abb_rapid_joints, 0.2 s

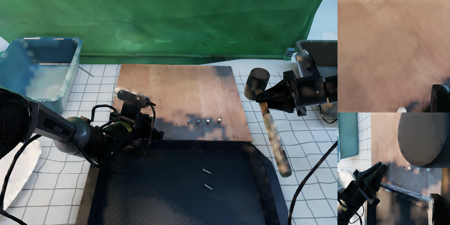R joints -13 112 -69 69 65 -44, 415 -202 124, 29 78 -55, -1 -57 -82, 19. L joints -27 117 -47 0 -34 0, 428 84 34, 76 -38 -52, -45 -89 -1, 6. Camera 0 47 531, 67 -3 -74, -1 -100 3
T_ROB_R: MoveAbsJ [-12.6,112.2,-68.6,69.1,64.8,-44.0], vmax, fine, tool0;
T_ROB_R: g_MoveTo 18.7;
T_ROB_L: MoveAbsJ [-27.0,116.8,-47.2,0.1,-34.4,-0.1], vmax, fine, tool0;
T_ROB_L: g_MoveTo 6.1;

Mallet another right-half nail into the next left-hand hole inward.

T_ROB_R: g_MoveTo 0.0;
T_ROB_L: MoveAbsJ [-27.1,117.2,-47.1,-0.2,-34.3,0.0], vmax, fine, tool0;
T_ROB_L: g_MoveTo 1.0;
